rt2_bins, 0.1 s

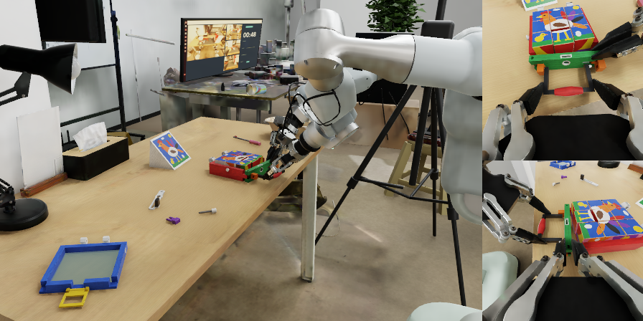R 565 -63 37, 18 80 -57, 98 -22 0, 15. L 531 2 16, 67 -16 -73, -22 -98 1, 86. Camera 121 1120 484, 40 -86 -33, -91 -42 0

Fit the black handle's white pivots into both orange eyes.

0 128 128 128 128 129 128 181 128 128 128 128 128 128 58
